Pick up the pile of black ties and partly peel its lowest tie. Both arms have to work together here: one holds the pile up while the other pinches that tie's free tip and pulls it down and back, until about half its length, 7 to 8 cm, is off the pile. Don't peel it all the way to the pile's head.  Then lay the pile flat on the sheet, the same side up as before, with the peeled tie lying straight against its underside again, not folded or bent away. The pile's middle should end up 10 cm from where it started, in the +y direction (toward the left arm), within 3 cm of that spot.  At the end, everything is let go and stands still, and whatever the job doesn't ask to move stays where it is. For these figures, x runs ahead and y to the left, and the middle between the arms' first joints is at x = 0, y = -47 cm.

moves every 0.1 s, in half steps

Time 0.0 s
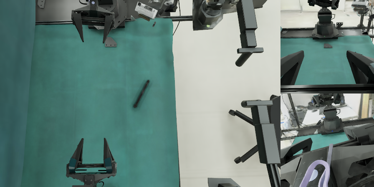C578 R459673332502500400402483498065 L464675248500502600600500500066

L503502514494502502474
L509506526488504502474
L524506563472508503485
L537508593462512507500
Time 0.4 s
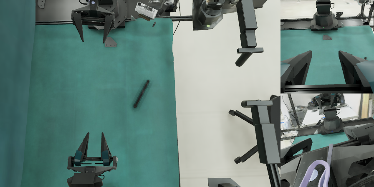C578 R459673332502500400402483498065 L465679255502516599600502498041

L558526618450518508500
L567540630444522510500
L580558627444524512500
L586570619444526512500
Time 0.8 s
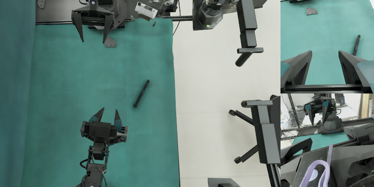C578 R459673332502500400402483498065 L476691276511552585599505484041

L594584603446528512500
L599590592450530510500
L596588571456528508500
L592580559462526507500
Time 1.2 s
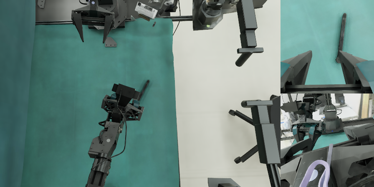C578 R459673332502500400402483498065 L491712291519579559594503466041

L577562541470522505500
L563546530478518503500
L545522522488512502500
L533502515494508500500
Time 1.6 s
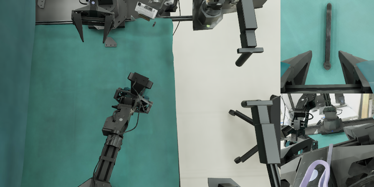C578 R459673332502500400402483498065 L499725295520588542590500457041

L522482511502506498500
L516470509506504498500
L512466508506502498500
L512464508508502498500
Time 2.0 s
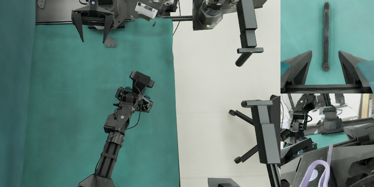C578 R459673332502500400402483498065 L500726295520589540590499456041

L512466506508502496500
L512464508508502496500
L510466506508502496500
L508470506506500498500
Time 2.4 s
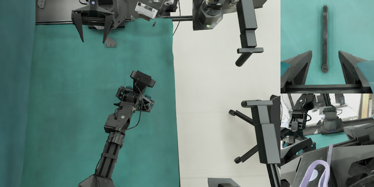C578 R459673332502500400402483498065 L501725296522588542590499455041

L504478502
L502486502
L500492500
L498496500
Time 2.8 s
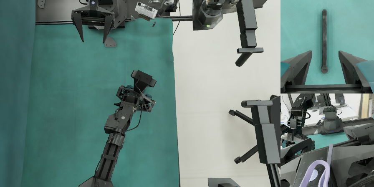C578 R459673332502500400402483498065 L502722296522588543589500455041

hold
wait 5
L496514496496500504500
L490528494490500506500
L486554490482502509500
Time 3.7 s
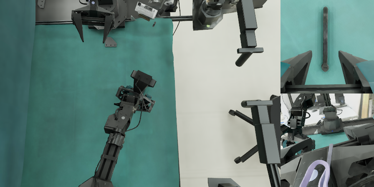C578 R459673332502500400402483498065 L501723296520589541589500455041

L484578487474500511500
L484594487476500511500
L486596492482500507500
L488584496490500504500
